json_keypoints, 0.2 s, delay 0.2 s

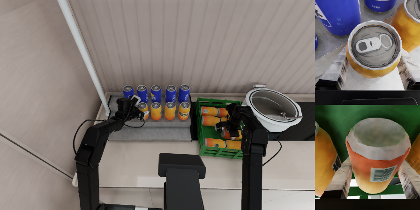R 442 -386 42, 4 -18 -98, 100 -4 5, 66. L 508 170 176, 74 -47 -47, -54 -84 0, 67. Camera -46 46 843, 66 4 -75, 6 -100 -1
{"right": {"points": [437.1, -363.9, 159.6, 399.3, -384.2, 39.6, 484.9, -387.4, 43.8]}, "left": {"points": [418.2, 226.8, 233.0, 484.3, 133.6, 176.2, 530.8, 206.9, 176.3]}}

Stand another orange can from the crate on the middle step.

{"right": {"points": [429.2, -359.1, 204.9, 419.0, -378.2, 84.7, 463.8, -380.6, 89.8]}, "left": {"points": [394.7, 242.7, 242.6, 458.4, 144.8, 186.4, 510.5, 227.7, 186.4]}}
